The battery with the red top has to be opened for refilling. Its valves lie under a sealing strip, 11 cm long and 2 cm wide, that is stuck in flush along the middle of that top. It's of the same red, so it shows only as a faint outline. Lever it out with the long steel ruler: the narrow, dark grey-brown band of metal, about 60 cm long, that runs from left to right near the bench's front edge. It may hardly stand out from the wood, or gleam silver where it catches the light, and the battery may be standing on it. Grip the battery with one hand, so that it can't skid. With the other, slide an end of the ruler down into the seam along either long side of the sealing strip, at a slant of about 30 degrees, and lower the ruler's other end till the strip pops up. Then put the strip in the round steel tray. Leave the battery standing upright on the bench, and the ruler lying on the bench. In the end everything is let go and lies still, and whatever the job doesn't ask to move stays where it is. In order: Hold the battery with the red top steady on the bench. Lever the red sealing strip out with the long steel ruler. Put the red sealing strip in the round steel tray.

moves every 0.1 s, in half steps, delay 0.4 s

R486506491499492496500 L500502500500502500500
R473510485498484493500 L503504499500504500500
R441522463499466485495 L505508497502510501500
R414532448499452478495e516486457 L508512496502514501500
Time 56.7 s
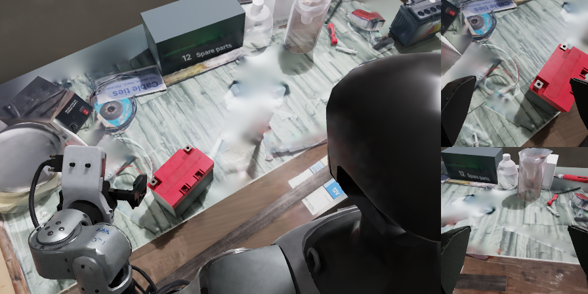C562 R590627344440528575579502562082e599637277 L459633309514560579599493488082e471630249

R386542430497436470492e525480456 L510514495501518503500e508498475
R369544425498424468494 L513516494501522503500e506494468
R360546420498420468492 L516520495504528501500
R365552417497420465494 L518520497508532503500
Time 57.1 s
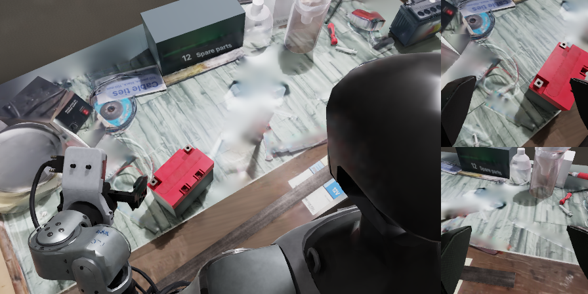C562 R579632337429536561564497577076e600635274 L459635308518560578598493483082e472630247

R367556413496422463492e535472560 L521528494507536504500
R369558414496422463494e524472599 L524532491505540504500e505488472
R372562409493424464492 L525530489505540504500e499480472
R375564408491426465494 L524526491506538502500
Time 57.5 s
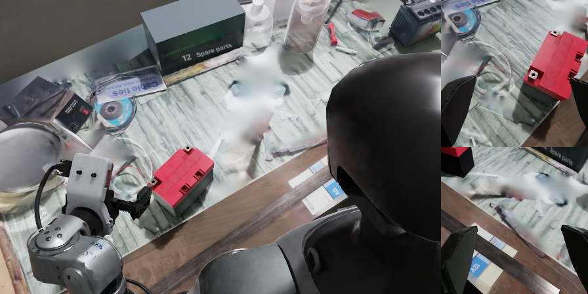C562 R555639324418552522519489597066e604632277 L462639307529559575594494468082e473630243

R382570406490428461492 L520520496508532503500
R388578408489430458494 L516520495506528502500
R412592422492454466500 L513516494503524503500e489480490
R434604440495478477500 L510514495501520503500e487474489
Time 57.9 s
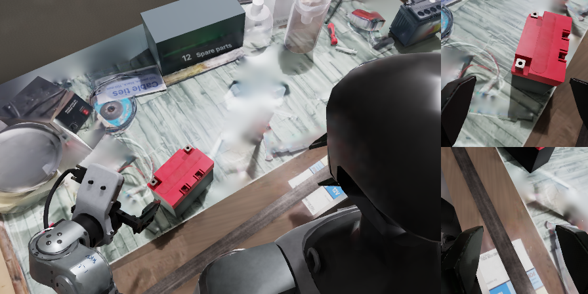C562 R534645312426566488475489596058e600630293 L465644305543559569586496450082e474629240

R458584467499494489500 L509508497502514501500
R468558483 L508502501504508499500
R482528496
R489508501 Le494486494
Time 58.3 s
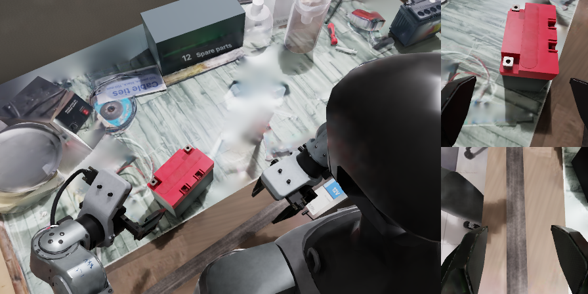C562 R516659297447576463444502583052e583631308 L467648304552559562578497437082e473628239

R492498506 Le494486494
R492494506
R494496506 L501496503
R494494504
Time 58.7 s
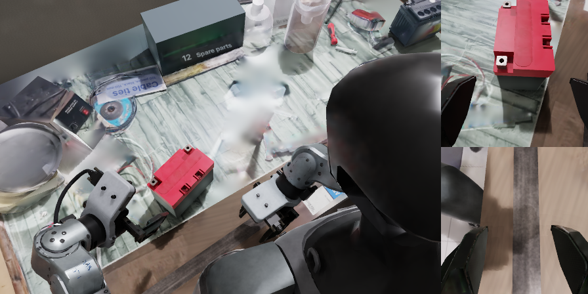C562 R513667294450578462443504582052e579633306 L468649304554558561576498435082e472626239

R494494504
R495496503
R497496503
hold
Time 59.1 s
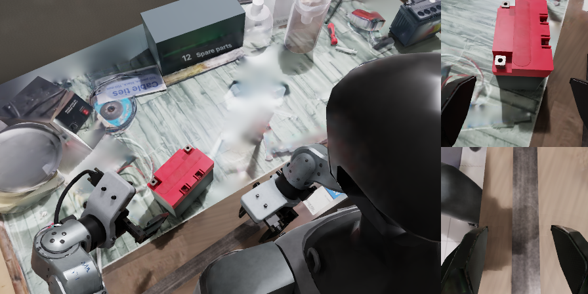C562 R512667295449578462443503582052e578633306 L469649304554558561575498434082e472625238

hold
hold
hold
R501512504501502498500 L506508508
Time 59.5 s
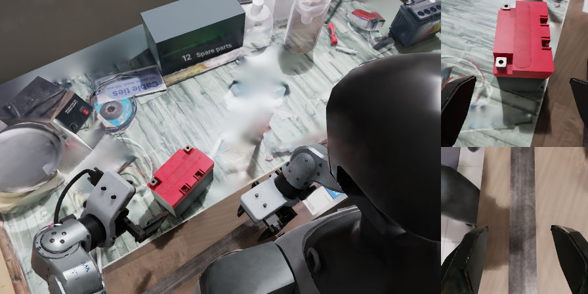C562 R512667295449577463443502582052e578633306 L469648304554557561575499434082e472625238

R502524507 L514516515
R504534508500504500500 L527528528
R505538504 L535536535498502499500
R505532504 L540542539e499514521
R504526501 L540544539e501516522
R503518499 L534540530
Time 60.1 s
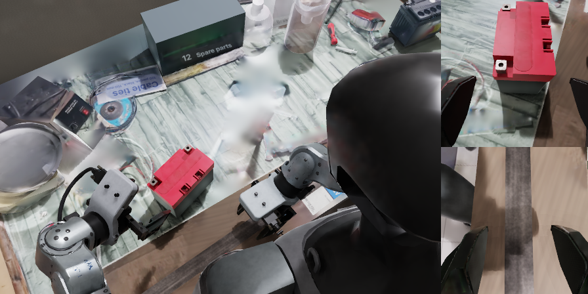C562 R512670296448577464445501583052e579634305 L471651308555557562575499434082e472626240

R503516497 L529532527
R503510497 L517522512
R502506494 L507512504
R504506495 L502506501
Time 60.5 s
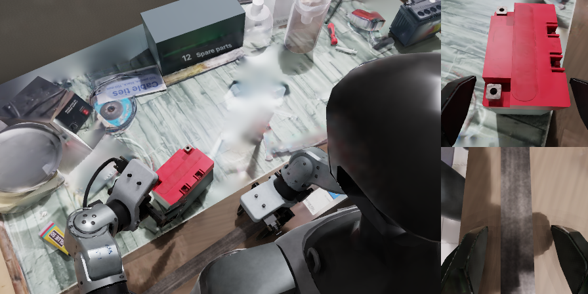C562 R512673297448578465445501584052e580635304 L477656314555557561575499433082e472628242

R504506495 L502504501
R504506495
R504506495
R503504497
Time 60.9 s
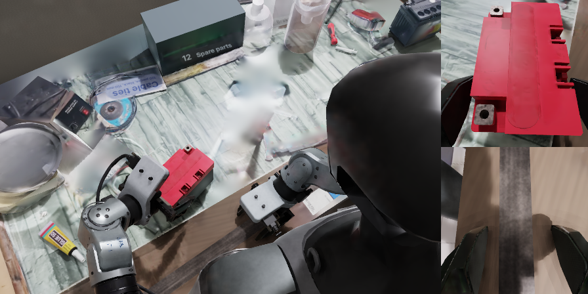C562 R512674297447577465445500583052e580635304 L479659315555557560575498433082e472629244

R505504497
R505504497
R503504499
R503504499
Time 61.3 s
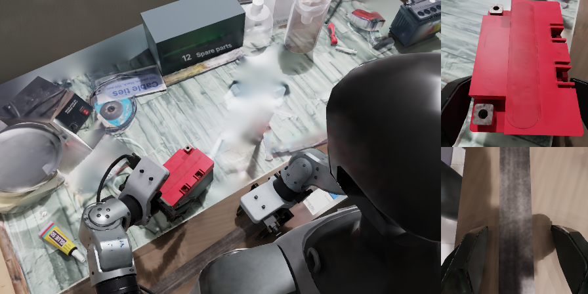C562 R512674297447577465445500583052e580635304 L479659315555558560575498434082e472630244

R504504499
R504504499
R503504499
R503504499
R504504499
R504504499
R505506497501500498491
R505508497501500498491
R505506497499500497495
R504504499
R504506499
R504506499
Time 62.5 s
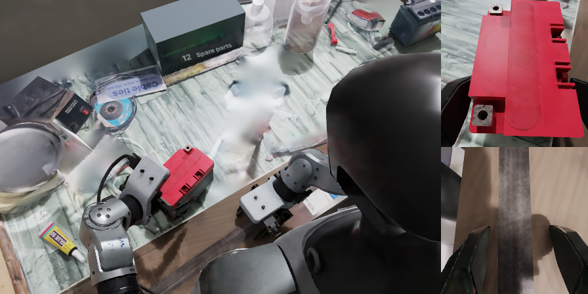C562 R511674297446577465444499583044e580635303 L479659315555558560575498434082e473630244

R504506499
R506506500
R506506500
R504506499
R504504499
R504506499
R504506499
R504506499
R506506500
R506504500
R504504499
R504504499499502497460 L500500500500502500460
R504504499499502497460 L500500500500502500460
R504504499499502497471 L503500499500502500460
R504504499499500497473 L501500498500502500460
R504504499499500497473 L501500498500502500460
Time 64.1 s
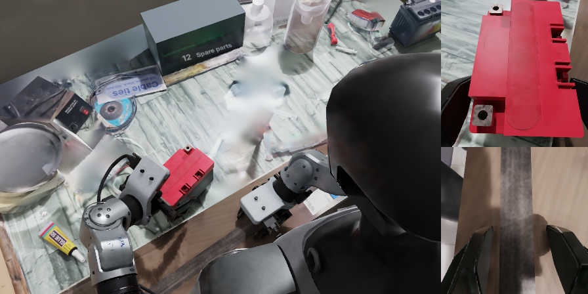C562 R511674296446577465444499583029e580635303 L479659316554558561575499434069e473630244

R504504499499502497473
R508488503501502496490 L501488498
R511472504503502492490 L501474498
R528448524506500489490 L503452499
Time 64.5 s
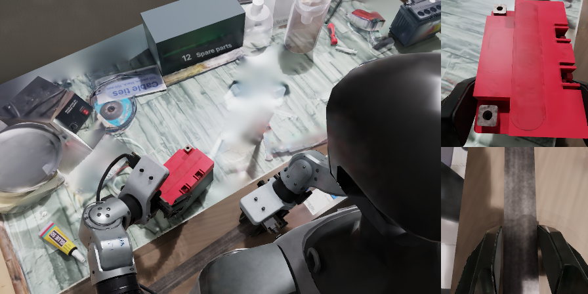C562 R511674296446577465444499583028e580635303 L479659316554558561575499434069e472630244

R536428550512498489490 L501434503
R556430586510498495490 L501434517509496499490
R573444609 L501438530515490501490
R581452624503498505490 L496452543518478502490
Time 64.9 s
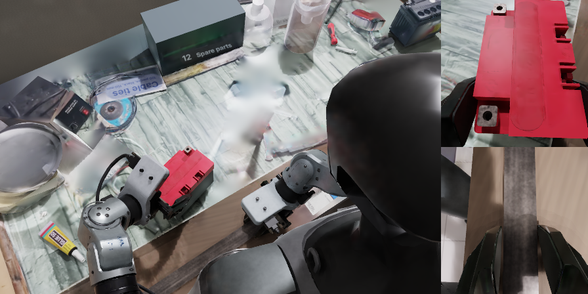C562 R515672297452580465445503584028e582633305 L478658314554561558575496434069e472629244

R575450628504496508490 L492464548516470503490
R576448631506496508490 L490468556516464503490
R581448637506496508490e522436528 L492468556515462505490
R583442631506502506490e511434531 L492470556515462505490
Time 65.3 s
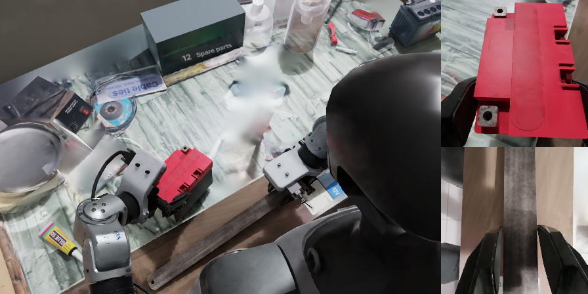C562 R529664314457585468447504584028e589625311 L478654314550562560580493441069e471628244

R581434624507508504490 L493472552515464507490
R565398577508530496490 L490470554515464507490
R552358545512552489490 L490468556516462508490
R523342512513556485490 L490466554516468508490
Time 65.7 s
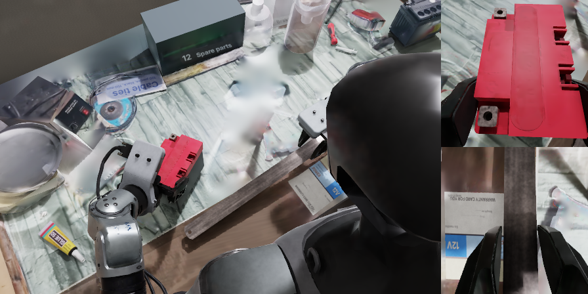C562 R545658337458585469446504584028e596615314 L476654321533563570593493463069e473631247

R489350494513550487490e515402501 L492466548516472510490
R466380482510536482490e482404515 L490474541518480510490
R456410475506528475490 L490484537518484510490
R444430471504522470490 L491494533516490510490
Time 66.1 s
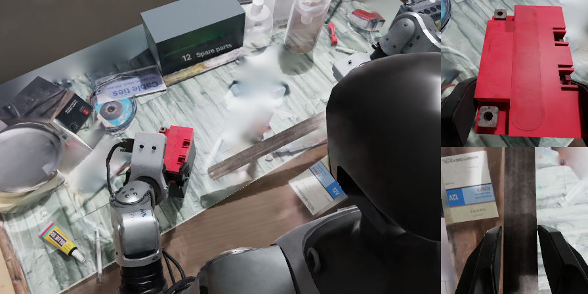C562 R556636347461591486472503596028e599600317 L474656327513565575599494488069e477637254

R441436470503522467490 L490506530512490508490
R438438471501522466490 L491514527511490506490
R437440475500524468490 L491520520507490504490
R450452485502522475490 L494516511503492503490
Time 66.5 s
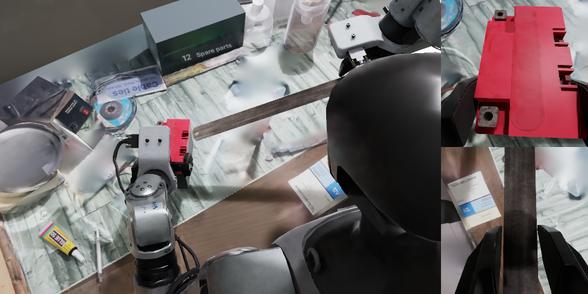C562 R547619342475597496486500599028e590582319 L474657330506562578600496496069e481641257

R462462494501520484490 L496510505499494504490
R480476502502514494490 L496508501
R488482504501506503490 L496508501
R494486504503502505490 L496508499
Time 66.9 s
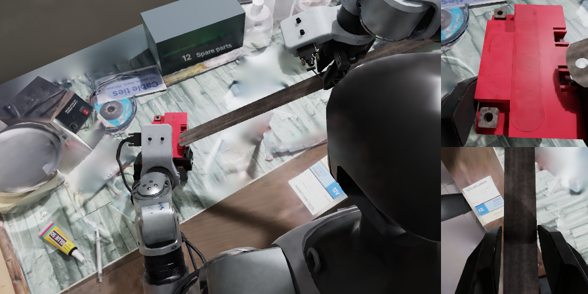C562 R536610337495600499494501600028e575569318 L474658334502558582600498499069e483642257

R492486504504500506490 L496508499
R492486504504500506490 L496508499
R491484503504498506490 L496508499
R492486504504498506490 L496508499
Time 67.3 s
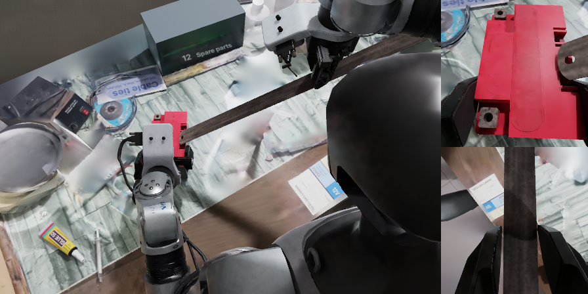C562 R535610336499600497499503600028e569565316 L474658334501557582600499499069e484642257

R495490503 L496508499
R497494501 L496508499
L496508499
L496508499
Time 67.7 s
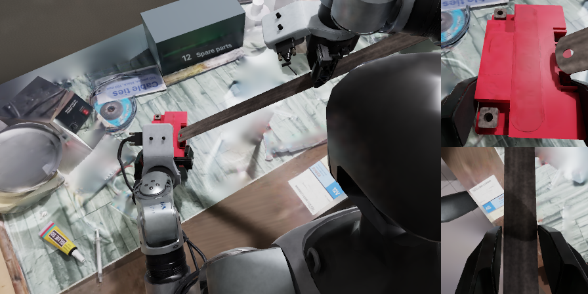C562 R534608337497600498499502600028e569564316 L474658334501557582600499499069e484642257

L496508499
L496508499
R504508501496504499490 L496508499
R508516503492508497490 L496508499
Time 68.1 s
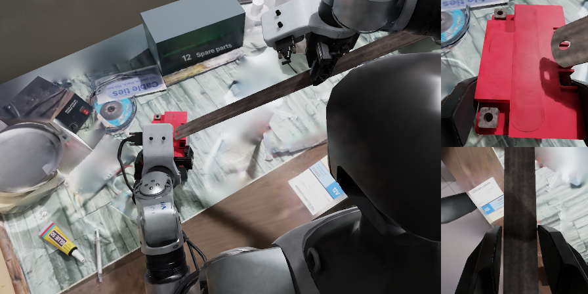C562 R534608337496600499499501600028e569564316 L474658334501557582600499499069e484642257

R504520501492508497490 L496508499
R498520499494506498490 L496508499
R492518497e487496496 L496508499
R490514499e485492493 L496508499
R492516497 L496508499
R494518498 L496508499
R492516497 L496508499
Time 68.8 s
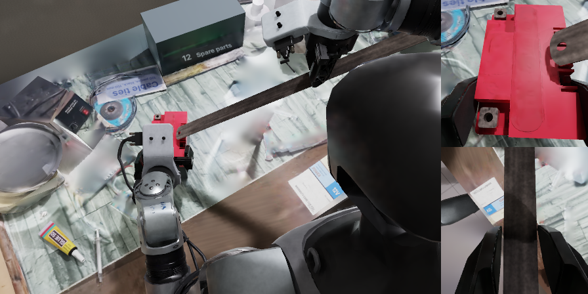C562 R534610337496600497503503600028e568565316 L474658334501557582600499499069e484642257

R491516497 L496508499
R492516497e487496496 L496508499
R494512498e489494494 L499506497
R496510499 L501506498
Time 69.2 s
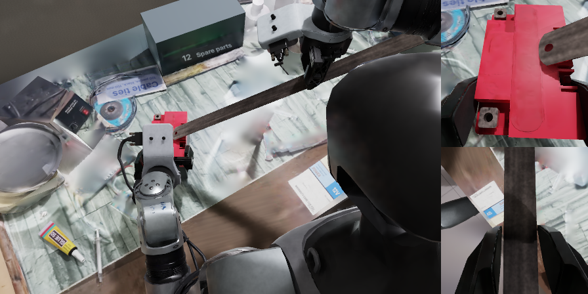C562 R533612337496600496504504600028e566564316 L474658334501557582600499499069e484642257

R501508496 L501506498
R501506496 L501506498
R501506496 L499506497
R501504498 L499506497
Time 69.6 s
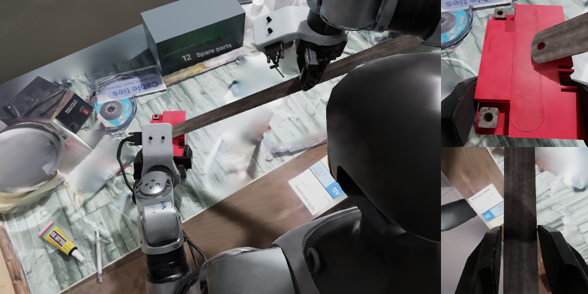C562 R532613338496600497503503600028e565564315 L473658334500557582600500501069e484642258

L499506497
L499506497
L499506497
L501506498
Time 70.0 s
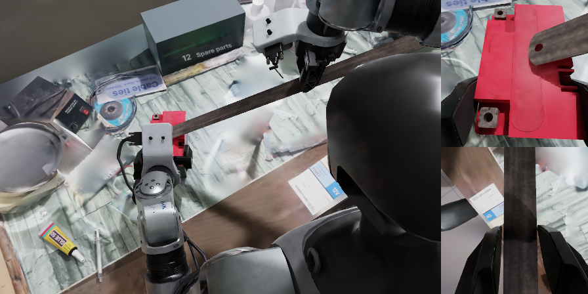C562 R532613337497600496503504600028e565564315 L473658334500557582600500501069e484642258

L499506497
L499506497
R506490500501500498490 L499506497
R513480500499500496490 L499506497
R516482501 L501506498
R518488504502500494490 L499506497
R512498502e501488490 L499506497
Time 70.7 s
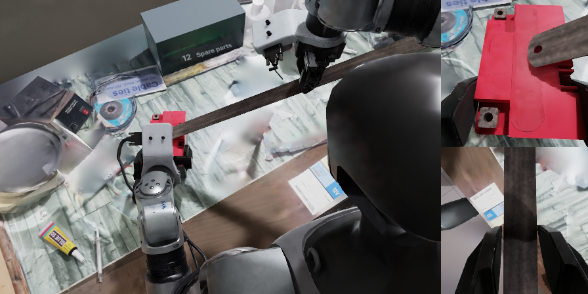C562 R532613337498600495503505600028e565563315 L473658334500557582600500501069e484642258

R506504502e499490491 L499506497
R502506501 L501506498
L501506498
L499506497
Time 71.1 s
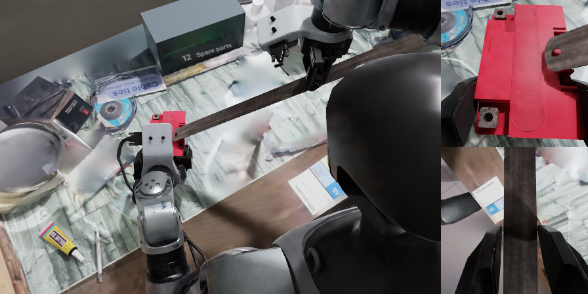C562 R534611337501600495503505600028e565562314 L473658334500557582600500501069e484642258

L499506497
L499506497
L499506497
L499506497
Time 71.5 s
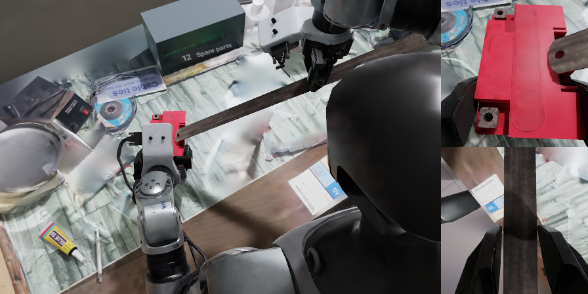C562 R534612337501600495503505600028e565562313 L473658334500557582600500501069e484642258

L499506497
L499506497
L499506497
L499506497
L501506498
L501506498
R498502499 L499506497
R496506499 L499506497
R496508499 L499506497
R494510498 L499506497
R496510499 L501506498
R496512499 L499506497
R496512499 L499506497
R494512498 L499506497
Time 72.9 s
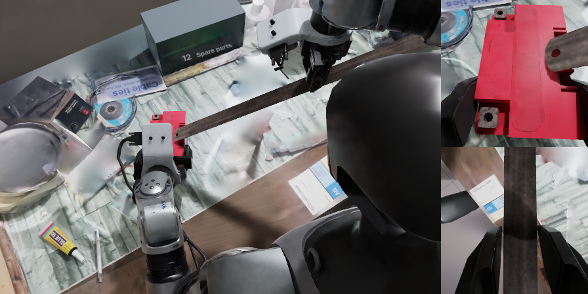C562 R534613337501600496502504600028e565562313 L473658334500557582600500501069e484642258

R494508500e493498496 L499506497
R495506503e495496496 L501506498
R495504503 L501506498
R495504503 L501506498
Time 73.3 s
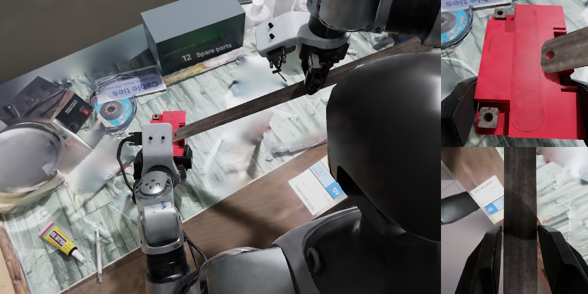C562 R534614337501600495504505600028e564562313 L473658334500557582600500501069e484642258

R493504502 L499506497
R493502502 L499506497
R493502502 L501506498
R493502502 L501506498
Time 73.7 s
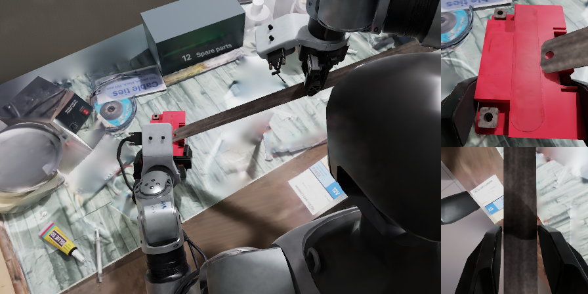C562 R534615337502600495504505600028e564562313 L473658334500557582600500501069e484642258

R493502502 L501506498
R493502502 L499506497
R493502502 L499504497
R493502502 L499506497
R493502502 L501506498
R493502502503496503490 L501506498
R495502503506496502490 L501506498
R496504501508494503490 L501506498
R496502501508494503490 L501506496
R494502500508494503490 L499506496
R496502501506496502490 L499504497
R496502501 L501506496
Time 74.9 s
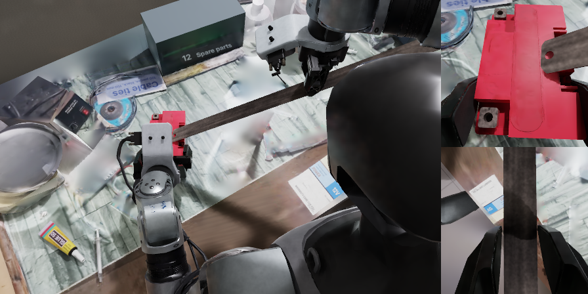C562 R534615337502600498502502600028e564562313 L473658334499557582600500501069e484642258

R494504500 L501506496
R494504500 L501506496
R491504501 L501506496
R491504501 L501506496
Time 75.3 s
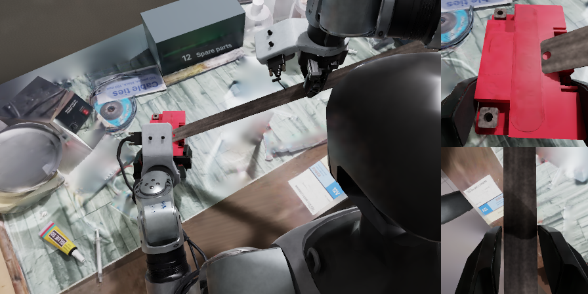C562 R534615337502600500501500600028e565561313 L473658334499557582600500501069e484642258

R493504502 L501506496
R493504502 L501506496
R493504502 L501506496
R493504502 L501506496
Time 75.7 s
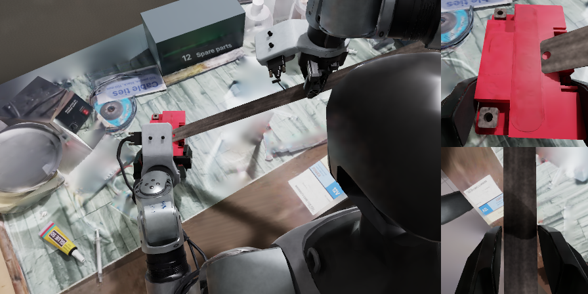C562 R534616336502600500501500600028e565562313 L473658334499557582600500501069e484642258

R493502502 L501506496
R493502502 L501504498
R493502502
R493502502
R493502502
R493502502
R493502502
R493502502
R493502502
R493502502
R493502502
R497508501500496506490
R499514502499496508490
R506528500499496515490
R511536499500496519490
R513544498501496523490
R509544497503496524490
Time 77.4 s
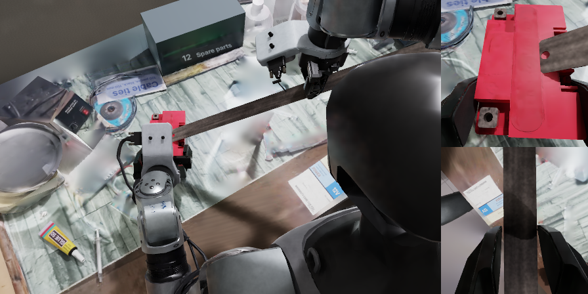C562 R534617337500600500501500600028e567563314 L473658334499557582600500501069e484642258

R508546494502496526490
R506544496502494526490
R503544497502494526490
R501544496502494526490
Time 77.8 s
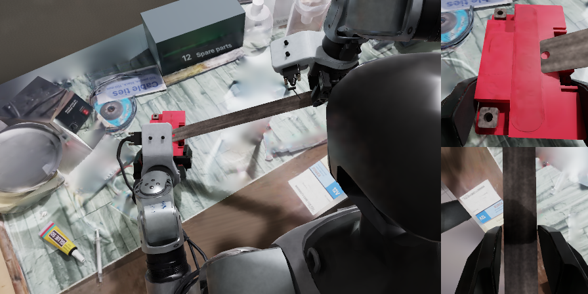C562 R539626337488599500502501600028e578568317 L473658334499557582600500501069e484642258

R501544496503494528490
R499544496503494528490
R495544496503494528490
R495544496504494527490
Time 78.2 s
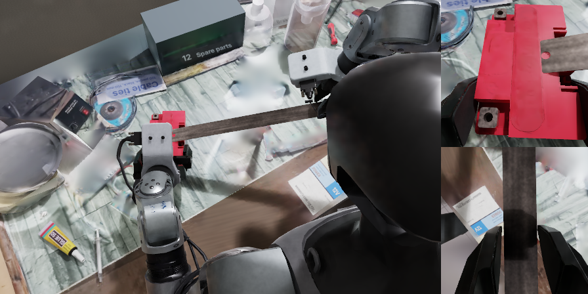C562 R542635337474597500502501600028e588574318 L473658334499557582600500501069e484642258

R492542497504494527490
R491540497504494527490e530544493
R490528499503494522490e523538495
R489516501503494516490
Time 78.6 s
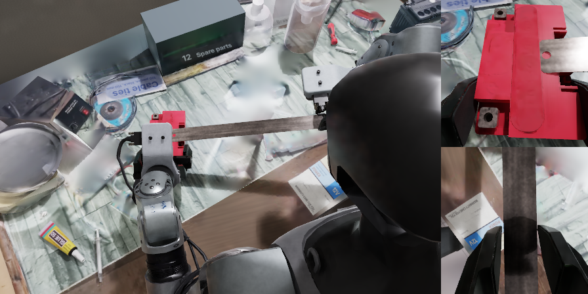C562 R544645337461592500502501600028e596581317 L473658334499557582600500501069e484642258

R487500502505496510490
R487494500502496507490
R489490496502496507490
R489490496502496507490
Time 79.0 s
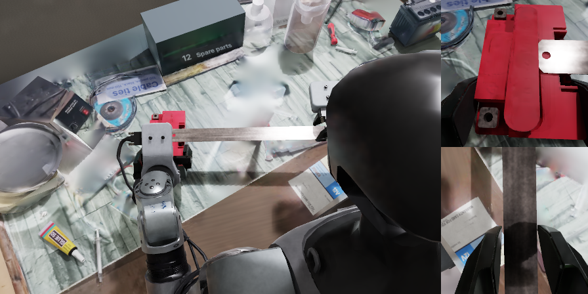C562 R545651337452588501502500600028e599586317 L473658334499557582600500501069e484642258

R489490496500496506490
R489492496
R491492497
hold
